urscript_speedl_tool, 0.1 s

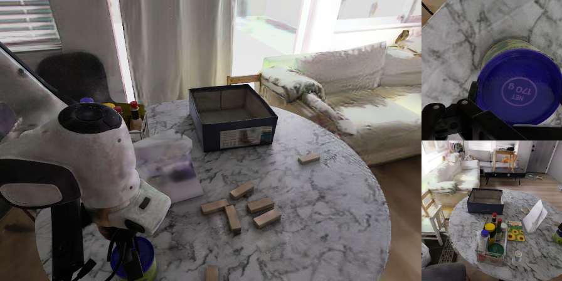R -155 502 311, -3 100 7, -40 -8 91, 82. Camera 571, 0 57 82, 100 -1 0

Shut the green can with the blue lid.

speedl(in_tool([0.001, 0.016, 0.000, 0.00, 0.00, 0.00]), a=5)
rq_move(132)
